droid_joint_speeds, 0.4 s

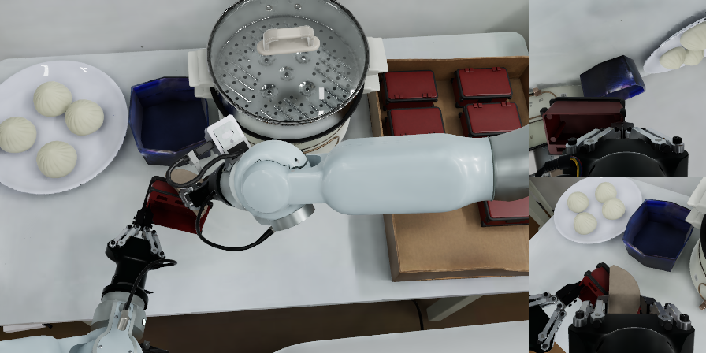R joints 24 65 -74 105 130 -21 46, 458 106 198, 33 41 -85, 53 -82 -19, 45. L joints 11 -28 82 -120 134 9 65, 450 190 164, 94 -13 -31, 22 93 31, 3. Camera 91 18 1094, 39 -3 -92, -8 -100 0

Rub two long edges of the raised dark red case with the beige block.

[0.02, 0.22, 0.06, -0.18, 0.11, -0.02, 0.06, 1.00, 0.00, 0.00, 0.00, 0.00, 0.00, 0.00, 0.00, 1.00]
